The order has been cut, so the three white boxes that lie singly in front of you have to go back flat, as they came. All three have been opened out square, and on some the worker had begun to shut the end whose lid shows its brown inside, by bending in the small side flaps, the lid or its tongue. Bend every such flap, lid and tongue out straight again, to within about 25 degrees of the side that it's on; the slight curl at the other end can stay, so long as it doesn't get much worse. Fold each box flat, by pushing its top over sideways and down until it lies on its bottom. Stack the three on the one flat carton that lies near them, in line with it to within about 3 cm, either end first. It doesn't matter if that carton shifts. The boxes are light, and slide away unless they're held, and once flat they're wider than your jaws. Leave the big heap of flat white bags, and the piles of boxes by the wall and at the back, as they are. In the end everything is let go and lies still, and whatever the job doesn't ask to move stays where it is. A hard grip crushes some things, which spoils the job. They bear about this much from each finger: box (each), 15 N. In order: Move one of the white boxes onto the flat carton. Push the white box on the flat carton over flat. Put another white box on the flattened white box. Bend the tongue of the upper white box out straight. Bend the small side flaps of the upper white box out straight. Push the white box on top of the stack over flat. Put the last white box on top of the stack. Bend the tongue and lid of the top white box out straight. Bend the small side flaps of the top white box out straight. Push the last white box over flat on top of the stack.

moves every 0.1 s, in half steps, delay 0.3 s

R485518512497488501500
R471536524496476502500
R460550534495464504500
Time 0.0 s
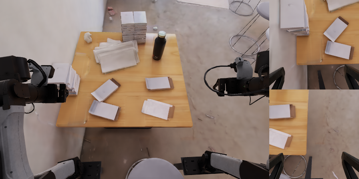C561 R599631327499588547600499505098 L422630317497588547600502503098

R451554536497456505500
R447552535500450504500
R443550535501446506500
R441552534501444506500
R441552534501444506500
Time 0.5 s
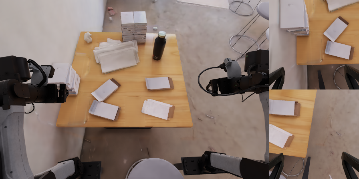C561 R593640334490589545597499523098 L422630317497588547600502503098

R439552533500444507500
R439552533502444508500
R439544537505444508500
R439538540507444507500
R440534542509444508500
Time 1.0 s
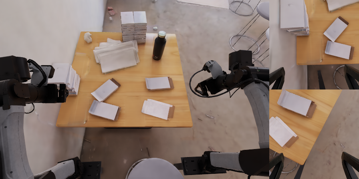C561 R583651342475589538585501553098 L422630317497588547600502503098

R441530545510444506500
R441528545510444506500
R441526548512442507500
R441528541509444508500
R441534536506444509500
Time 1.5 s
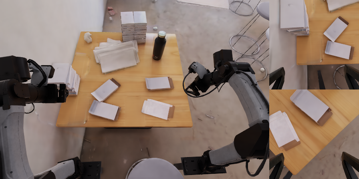C561 R573662349462589527563503578098 L422630317497588547600502503098

R441534536506444509500
R440534538508444510500
R441534541510444511500
R442534539509444513500
R444536540508444510500
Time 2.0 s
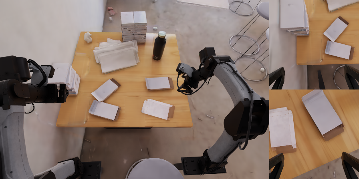C561 R564673357454588513533504594098 L422630317497588547600502503098

R447536540508446510500
R460522529509460508500
R472518530509470508500
R481514530506478509500
R484518533505482508500
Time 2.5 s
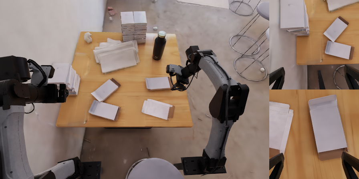C561 R555683364450587497502504600098 L422630317497588547600502503098

R484524525502486508500
R484518521502488508500
R486506515502492508500
R487502513503494507500
R487502513503496507500
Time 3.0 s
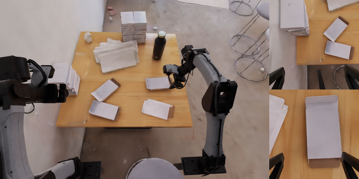C561 R554688369451587493492503600098 L422630317497588547600502503098

R488506516502498508500
R488510516500498507500
R488510516500498507500
R489506510500498507500
R490500505500498507500
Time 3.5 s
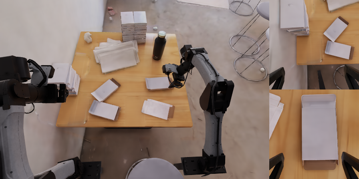C561 R553689371450587494490501599098 L422630317497588547600502503098

R491496504500498507500
R491496504500498507500
R491498504500498507500
R489498502500500507500
R492500502
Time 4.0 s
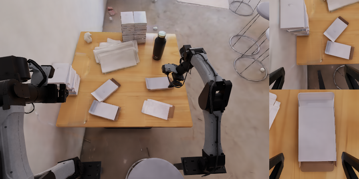C561 R553690373450587494489500599098 L422630317497588547600502503098

R494498501
hold
hold
hold
hold
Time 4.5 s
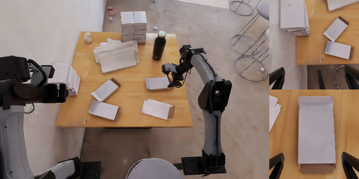C561 R552690373448585494489501599098 L422630317497588547600502503098

hold
R496510507
R492518516503502499500
R493516515
R493514515
R494512513
R494510513
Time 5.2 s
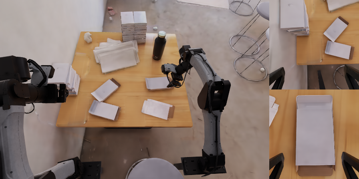C561 R552692374447585494489500599098 L422630317497588547600502503098

R497510505
R497508501
R499508494
R500510488
R499504490497500498500
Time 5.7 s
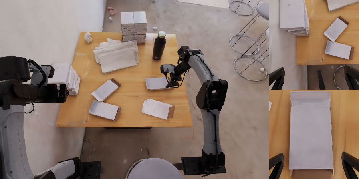C561 R551695376447585496489499599098 L422630317497588547600502503098

R500498493
R498496496
R499494497
R498494496
R499494497
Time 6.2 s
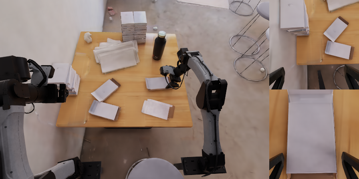C561 R551698375447585494489500599098 L422630317497588547600502503098

R499494497
R499494497
R499496497
R501496498
R501496498
R503494499
R503494499
R503494499
R500494500
R501492503
R501492503
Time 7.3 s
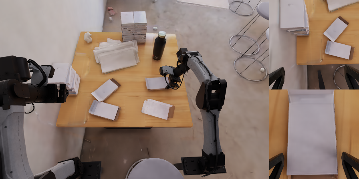C561 R551699375448585493489501599098 L422630317497588547600502503098

R500494500
R500498500
R501506498
R500512500
R500512500
R499512502
